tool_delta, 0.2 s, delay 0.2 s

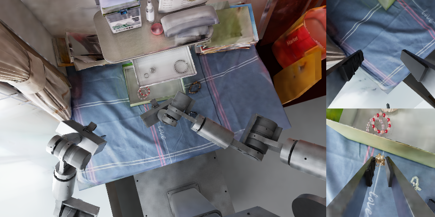R -35 1137 238, -21 91 36, 86 0 51, 18. L -277 1026 106, 14 97 22, 85 0 -53, 70. Camera 1198, 0 98 20, 100 0 0

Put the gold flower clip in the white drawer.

R563495356503499513482 L500500500500500500499
